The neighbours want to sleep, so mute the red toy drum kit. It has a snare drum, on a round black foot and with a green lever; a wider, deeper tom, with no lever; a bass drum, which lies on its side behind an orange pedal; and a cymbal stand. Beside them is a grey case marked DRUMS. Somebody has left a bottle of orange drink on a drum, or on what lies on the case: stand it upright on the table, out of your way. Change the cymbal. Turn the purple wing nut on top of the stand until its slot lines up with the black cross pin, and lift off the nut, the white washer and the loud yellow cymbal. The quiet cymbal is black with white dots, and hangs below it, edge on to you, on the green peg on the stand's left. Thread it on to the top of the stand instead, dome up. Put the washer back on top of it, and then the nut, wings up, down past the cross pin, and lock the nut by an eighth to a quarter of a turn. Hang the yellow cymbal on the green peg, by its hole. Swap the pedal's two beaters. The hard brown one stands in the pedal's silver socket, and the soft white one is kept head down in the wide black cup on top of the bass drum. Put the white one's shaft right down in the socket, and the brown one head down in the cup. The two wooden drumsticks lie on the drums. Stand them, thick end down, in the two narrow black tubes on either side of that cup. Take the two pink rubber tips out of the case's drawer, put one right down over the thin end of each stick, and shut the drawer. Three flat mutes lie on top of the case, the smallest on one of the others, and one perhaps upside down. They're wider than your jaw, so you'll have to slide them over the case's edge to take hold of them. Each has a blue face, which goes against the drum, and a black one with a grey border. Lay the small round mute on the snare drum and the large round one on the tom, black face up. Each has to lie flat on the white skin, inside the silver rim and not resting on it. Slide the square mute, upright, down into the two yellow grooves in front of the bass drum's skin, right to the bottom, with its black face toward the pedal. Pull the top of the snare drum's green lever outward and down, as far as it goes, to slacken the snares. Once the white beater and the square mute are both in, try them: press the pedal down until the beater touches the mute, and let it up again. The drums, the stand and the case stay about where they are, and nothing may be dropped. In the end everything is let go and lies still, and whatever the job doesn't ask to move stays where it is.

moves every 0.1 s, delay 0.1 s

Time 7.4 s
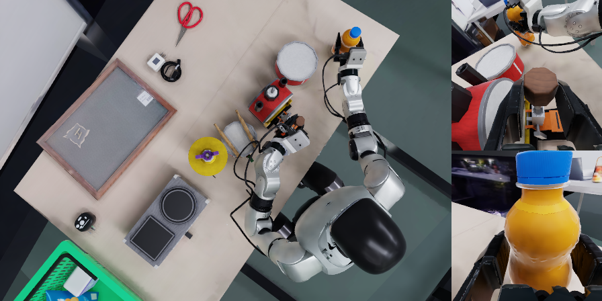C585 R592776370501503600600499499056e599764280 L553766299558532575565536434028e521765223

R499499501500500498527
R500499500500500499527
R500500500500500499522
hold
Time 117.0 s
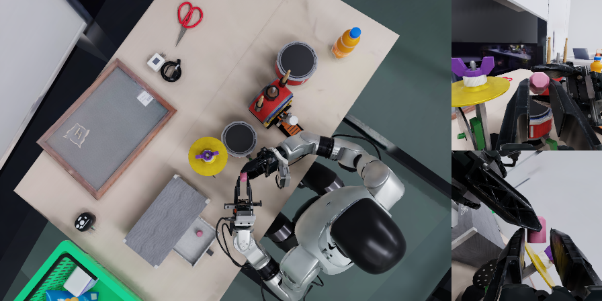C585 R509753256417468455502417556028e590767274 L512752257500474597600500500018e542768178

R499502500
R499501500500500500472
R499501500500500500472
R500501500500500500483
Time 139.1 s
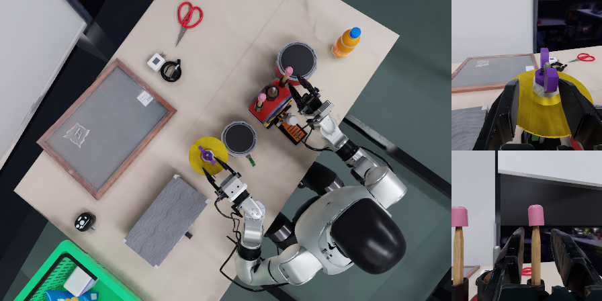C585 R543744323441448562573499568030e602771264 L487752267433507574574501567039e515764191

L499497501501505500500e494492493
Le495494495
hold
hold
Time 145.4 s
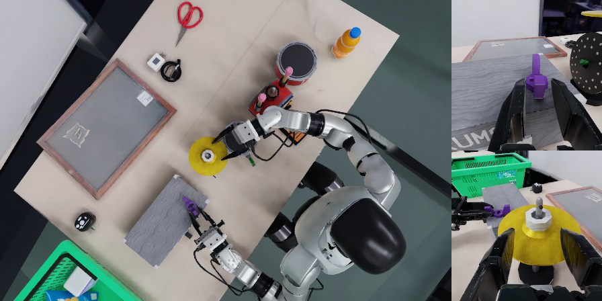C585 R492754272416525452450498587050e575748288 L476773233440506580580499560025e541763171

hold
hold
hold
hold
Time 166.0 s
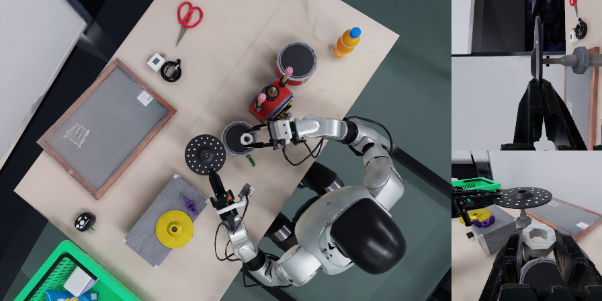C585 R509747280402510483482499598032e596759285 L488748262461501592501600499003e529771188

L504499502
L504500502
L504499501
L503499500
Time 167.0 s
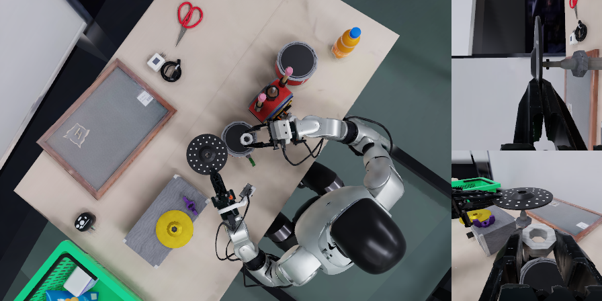C585 R509747280402510483482499598032e596759285 L489748262462500593501600500003e530771188

L499506498
L498504499
L498502500
L498502500
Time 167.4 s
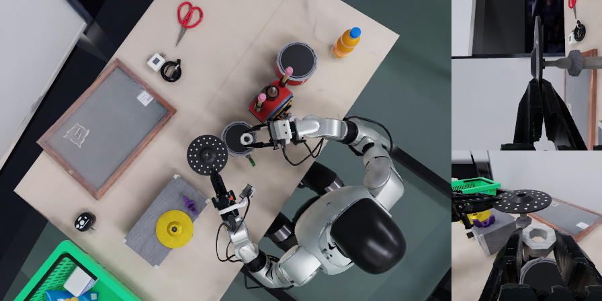C585 R509747280402510483482499598032e596759285 L489749262463500593500600500003e530771187

hold
hold
hold
hold
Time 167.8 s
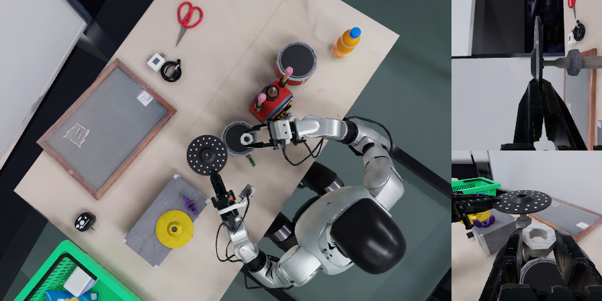C585 R509747280402510483482499598032e596759285 L489750262463501593500600499003e531771187

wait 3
L500502500
L501505500
L501507500
L502508500501501500498
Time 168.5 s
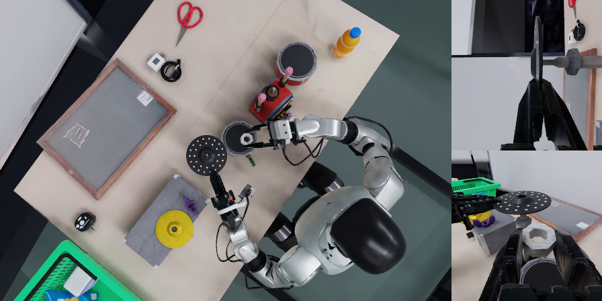C585 R509747280402510483482499598032e596759285 L488750261462500593501600500003e531771187

L501506500
L501504500
hold
hold
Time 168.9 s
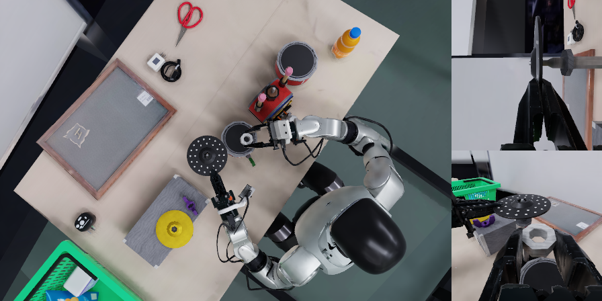C585 R509747280402510483482499598032e596759285 L488752261463499593500600501003e532771186

hold
L501507500
L500513501499500499498
L500516501
L500516501
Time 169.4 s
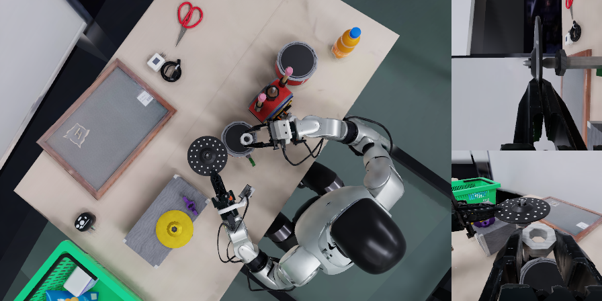C585 R509747280402510483482499598032e596759285 L488755261463500593501600500003e533771186

L501515500
L501515500
L500510500
L500504501
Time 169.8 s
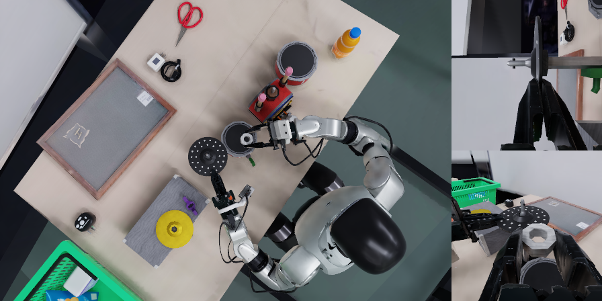C585 R509747280402510483482499598032e596759285 L489760261463500593501600500003e534771185

L500500501500500500520
L501500500500500500520
L501500500500500500514
hold
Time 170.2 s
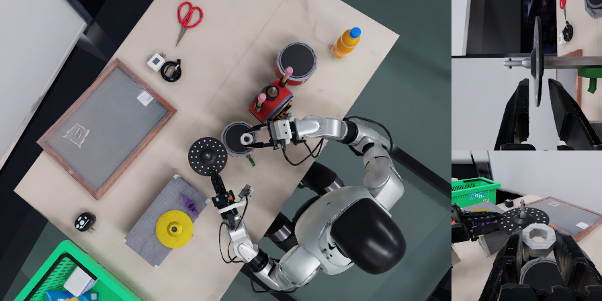C585 R509747280402510483482499598032e596759285 L489761262463500593501600500020e535771185

hold
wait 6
R487497495501500498490 L503500491
R474493490501500496490 L507500482
R455490482502500493490 L506499471506499490505
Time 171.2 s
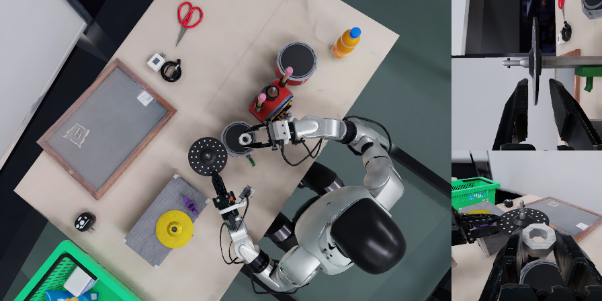C585 R507746279402511483483498598032e593758285 L489762260462502593502600499021e536770184

R444492477501500490490 L502497467513498480505
R444498477501500489490 L495499464520495468500
R450506483501502488490 L490501463523493461500
R471515493501503491490 L485505460524491457500
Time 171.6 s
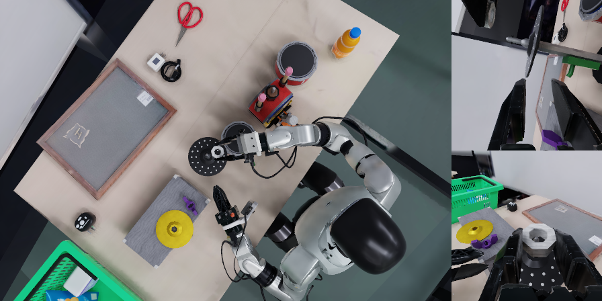C585 R490740271403517481480497598032e574752285 L491763250460500592522597510025e542768177

R488519501501503495490 L483508458524490457500
R498513503 L482511458524489457500
R499503500 L482513460524489457500
R499498500 L483516467524490456500
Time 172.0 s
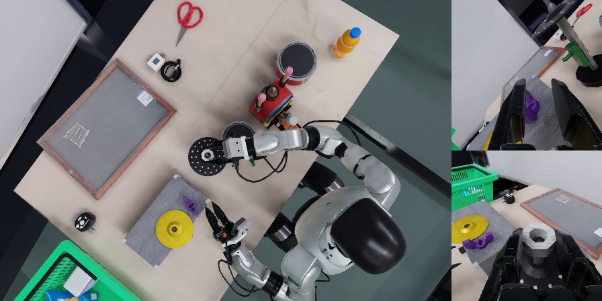C585 R483746269405526483482499598032e568750282 L487766235447499585566562542025e549764173

R499498500 L483518473523491456500
R499498499 L486516483519493462500
R499498500 L489515489515495469500
R499498500 L494508494509497482500
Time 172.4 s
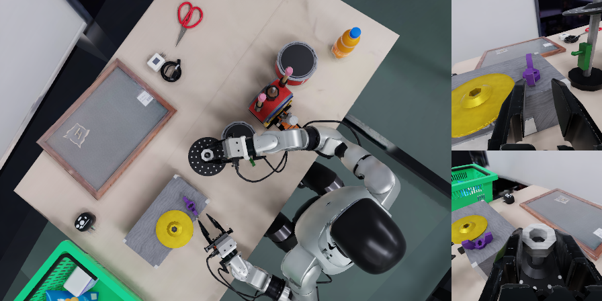C585 R483746269405525484483498598032e568750282 L482771228440505580580511560025e551763172

R499498499 L497502496504499493500
L498500497
L498499498
L498499497
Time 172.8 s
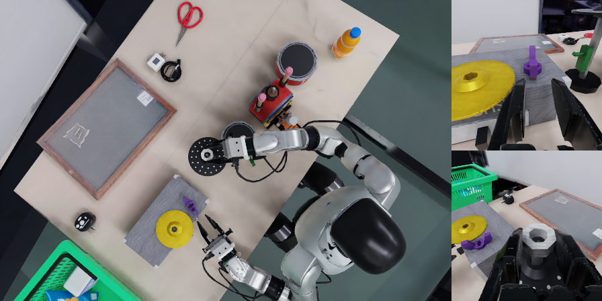C585 R483746269405525484483498598032e568750282 L482773227439507579579499561025e550763171

L498499497
L498499497
L499500498
hold
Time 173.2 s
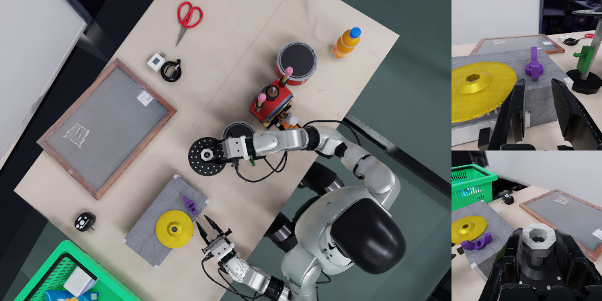C585 R483746269405525484483498598032e568749283 L481772227439507579579499561025e550763171

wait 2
R501502500
R501504500
R501506500
R500507500
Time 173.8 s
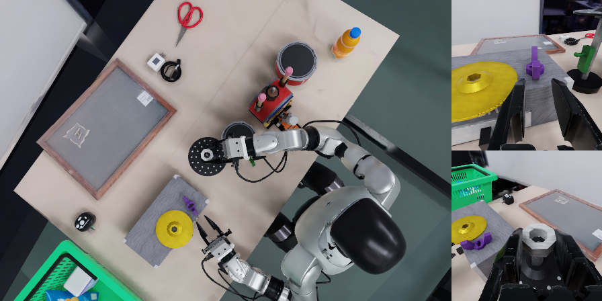C585 R483747269404525484483498598032e568750282 L481773227439507579579500561025e550763171

R500508500
R501508500
R501506500
R501503500
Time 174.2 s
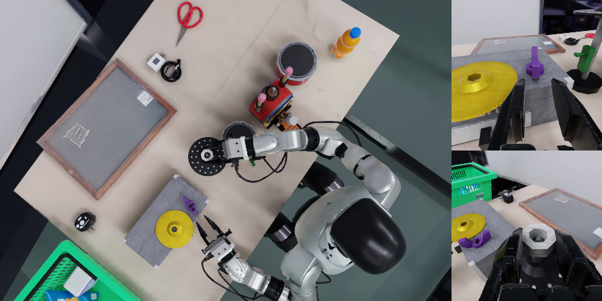C585 R483749269404525484483497598032e569751282 L481773227439507579579500561025e550763171

hold
R501502500
R501502500
hold
hold
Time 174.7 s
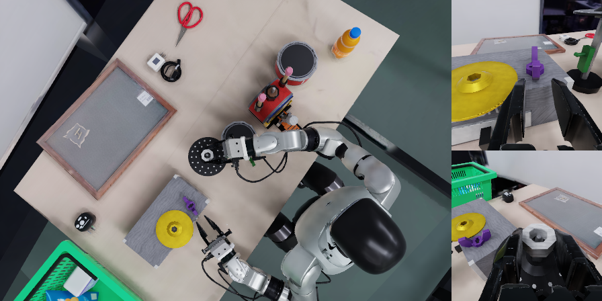C585 R483749269404525484483498598032e569751282 L481773227439507579579500561025e550763171

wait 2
R500506500
R500512501
R500516502
R500516502
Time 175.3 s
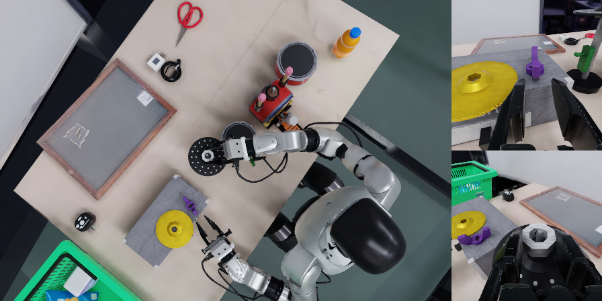C585 R483752269405525483483498598032e570752282 L481773227439507579579500561025e550763171

R499510501
R499504501
R500503501500500500520
R500502501500500500520
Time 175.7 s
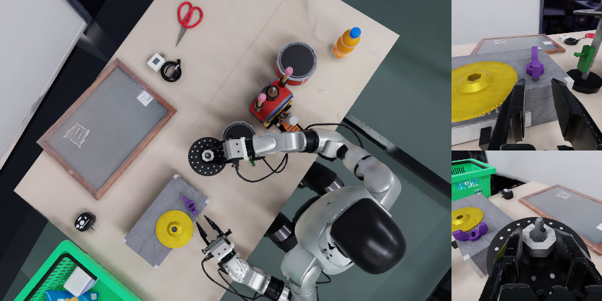C585 R483754269404524484483498598033e571754281 L481773227439507579579500561025e550763171

R500502501500500500516
hold
hold
hold
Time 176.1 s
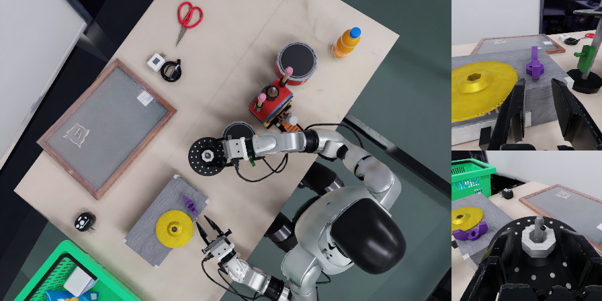C585 R483755269404524483482498598050e571754281 L481773227439507579579500561025e550763171

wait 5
R507498501 L494500507
R514496502 L487501514501501500500
R528492505499500501500 L484502519
R537488509498499503500 L485505519
R546484515498499508500 L492505512
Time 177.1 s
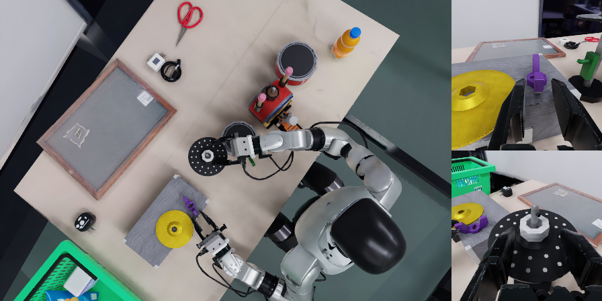C585 R489755272404524485483497599050e577756283 L477772231440505580580499560025e545765173

R550480517497498512500 L497505505
R544479516497498512500 L500503501
R535479512498497511500 L500501501
R519484505499498508500 L500501502499500500474
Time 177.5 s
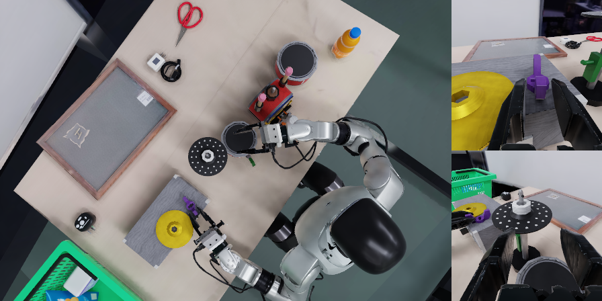C585 R506751279402515484484498599050e593759285 L475773233440506580580498560025e543766175

R508491502499499504500 L500501502499500500474
R501495499 L500500502500501500487
R501498500 L500500501500501500492
R501498500 L500500501500500500492
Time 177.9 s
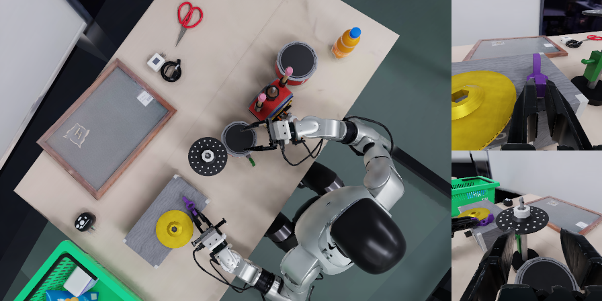C585 R509749280402510483483498599050e597759285 L475773233440507580580499560008e543766175

L500500500500500500492
hold
hold
L500490500
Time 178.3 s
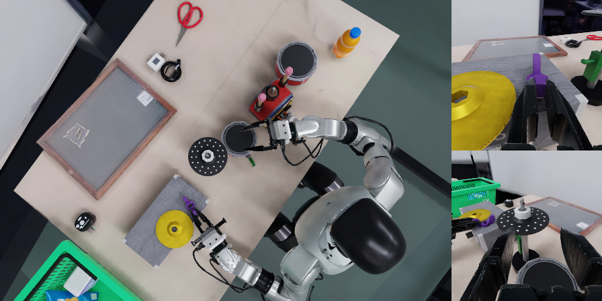C585 R509748280402510483483499598050e597759285 L475773233440507580580499560008e543766174

L500481500
L504462507501501500492
L509449513503502500492
L513445528503503499492
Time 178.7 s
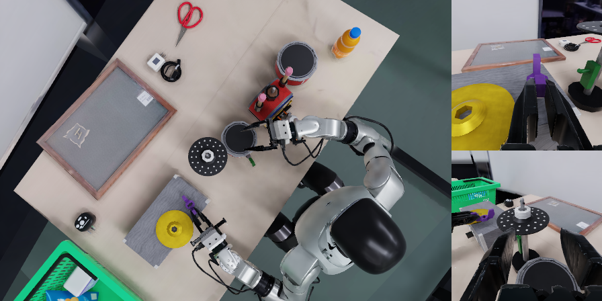C585 R509748280402510483483499598050e597759285 L476765235441507580580500559008e540764173

L513447538503502498492
L513456545
L513466545499499497492
L514479543497496497492
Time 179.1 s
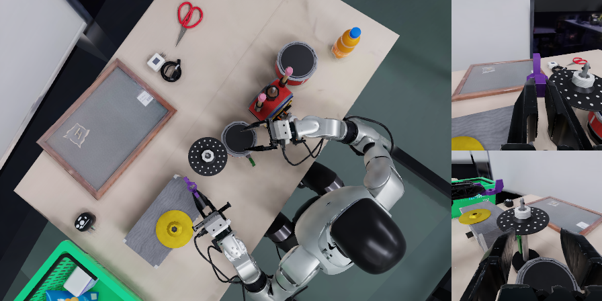C585 R509748280402510483483499598050e597759285 L479745249442502581581498558008e526763178

L515487542495494497492
L519497538494489497492e471496558
L524502537494486498492e484498566
L519513524495488498492
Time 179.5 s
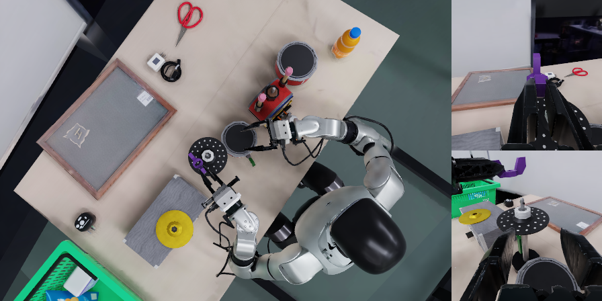C585 R509748280402510483483499598050e597759285 L484736264434502575575498566008e512763196

L512519513495493499492
L502519502497495500492
L499514502
L499507502
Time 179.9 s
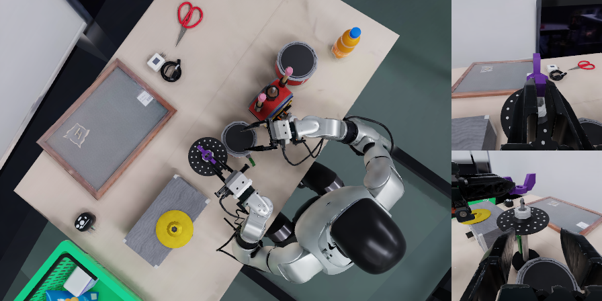C585 R509748280402510483483499598050e597759285 L489742269429508570570501571008e513764205

L499501502
L499498502
L499498501
L499499501
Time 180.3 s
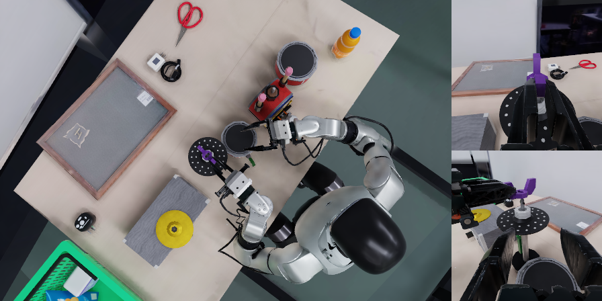C585 R509748280402510483483499598050e597759285 L489744269428507569570501572008e514765204

L499499501
L499498501
hold
hold
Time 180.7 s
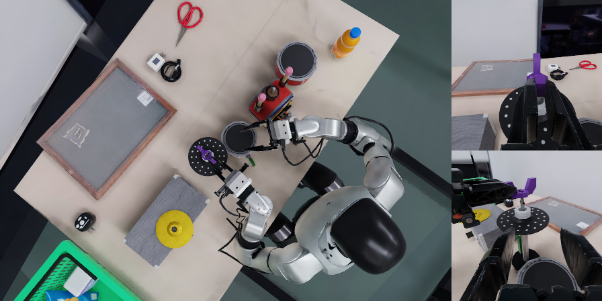C585 R509748280402510483483499598050e597759285 L489743269428507569569500572008e514765204

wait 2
L500503500
L500505500
L500506499
L500506499
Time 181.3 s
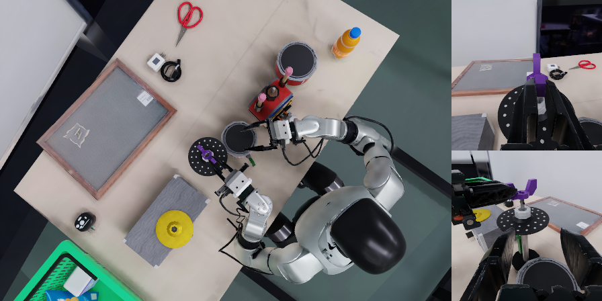C585 R509748280402510483483499598050e597759285 L489744269428507570570500572008e514766204

L500506499
L499506499
L499507499501499501492
L499507499e499498489
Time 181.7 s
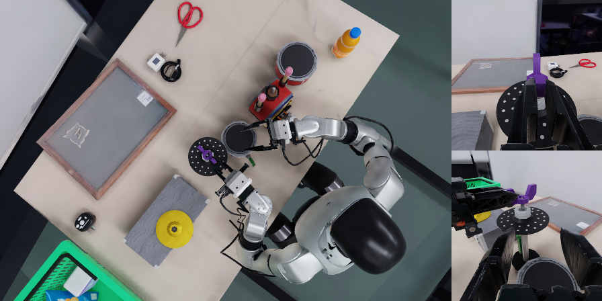C585 R509748280402510483483499598050e597759285 L489747269428507569570499572008e515766202

L499504499e497497492
hold
hold
hold
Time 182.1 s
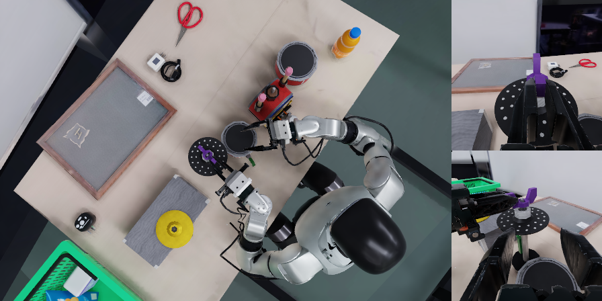C585 R509748280402510483483499598050e597759285 L489748269428506569570499572008e515766200

hold
hold
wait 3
L500504501
L500508501
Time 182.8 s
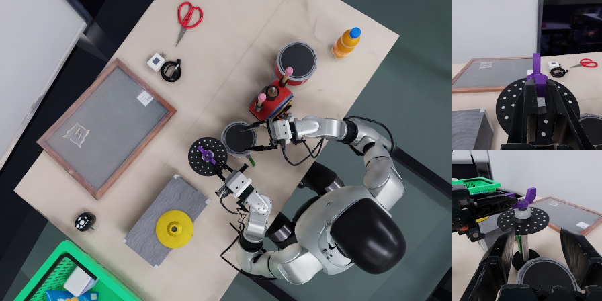C585 R509748280402510483483499598050e597759285 L489748269428506569569500572008e515766199

L499507501
L500503501
L500500501501501501514
L500500500500501501514
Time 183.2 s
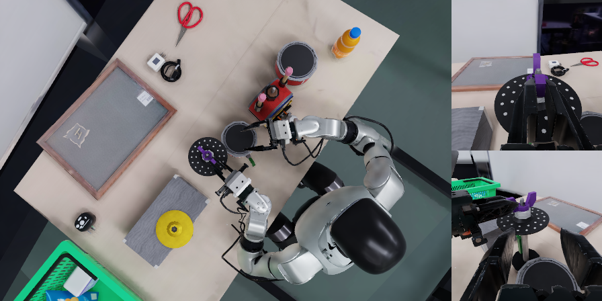C585 R509748280402510483483499598050e597759285 L489750269428506569569500572009e516767198

L500500500500500500510
hold
hold
hold
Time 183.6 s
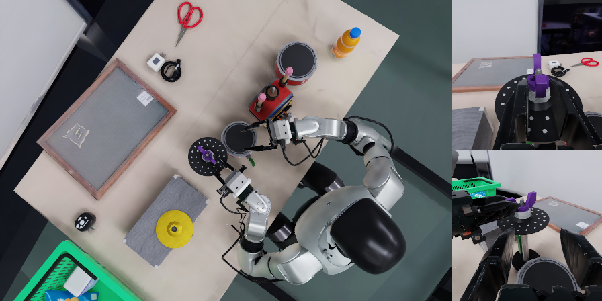C585 R509748280402510483483499598050e597759285 L489750269428506569569500572020e516767198

hold
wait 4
L497500497500504500500
L495500494499508499500
L495500494499512499500
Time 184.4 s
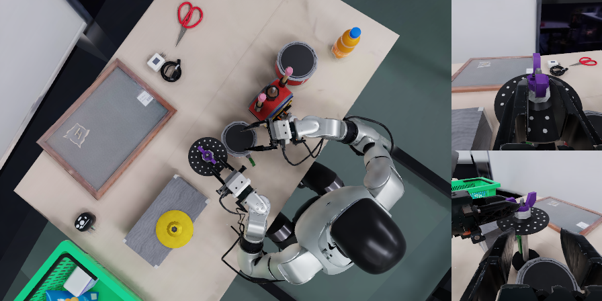C585 R509748280402510483483499598050e597759285 L488751269430506571571500570020e516766196

L497498496501514499500
L497497498502515500500
L496498498501515500500
L495497498501515500500
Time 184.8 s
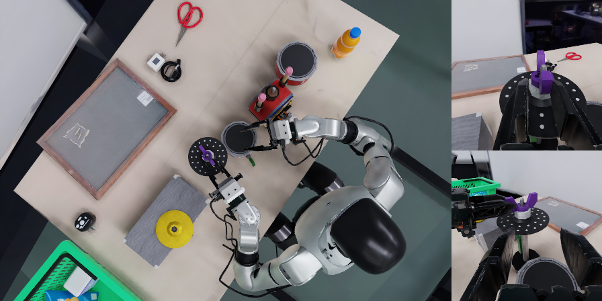C585 R509748280402510483483499598050e597759285 L488751267441507580581500559020e515762188

L495498498501514500500
L494498498501514500500
L494498498501514500500e495486488
L494498498500514500500
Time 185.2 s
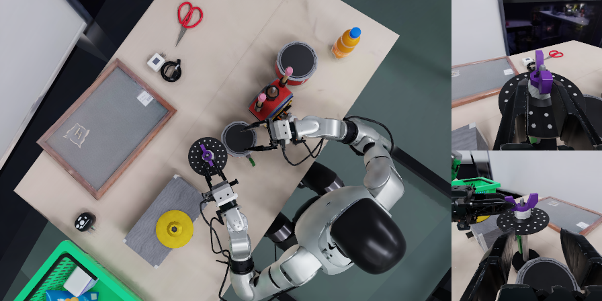C585 R509748280402510483483499598050e597759285 L487751267458507590590500543020e514758182

L494498498501514500500
L493499498501513500500
L492499497501512500500
L493499497500512500500
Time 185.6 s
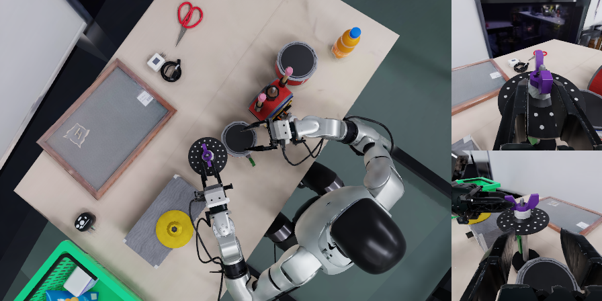C585 R509748280402510483483499598050e597759285 L486751267477507597597499523020e512754180

L493497498500512501500
L493497498500511501500
L493497498501510501500
L494499498500510500500
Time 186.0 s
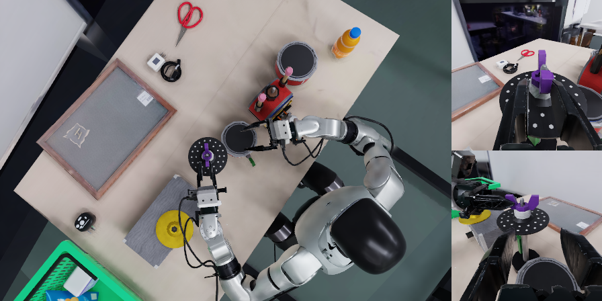C585 R509748280402510483483499598050e597759285 L485751267492507599600498508020e510752181

L494500499500510501500
L493500499499510501500
L493500498500510501500
L494500498499509501500
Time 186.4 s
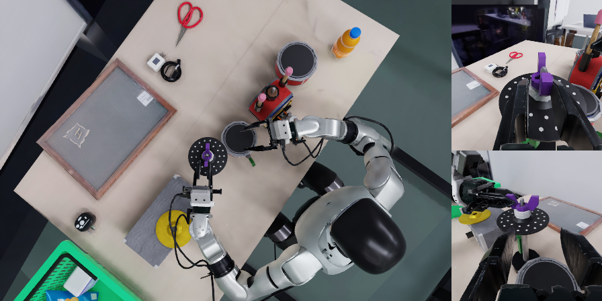C585 R509748280402510483483499598050e597759285 L485751267507506600600497493020e507751184

L494500498499509501500
L496500498499506501500
L497500497500503501500
L499499497
